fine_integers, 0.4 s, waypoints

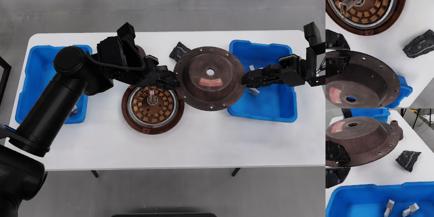R 507 -261 196, 17 67 -73, -16 -71 -69, 10. L 507 -34 186, 14 -61 -78, 17 -76 63, 11. Camera 147 5 864, 38 -1 -93, -1 -100 0
50716,-26095,19597,-23734,2688,-1251,1005,50671,-3403,18613,24519,2698,943,1109

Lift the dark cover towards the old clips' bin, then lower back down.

50516,-25318,20295,-23381,2333,-1053,0,50484,-6339,20056,24039,2369,892,29
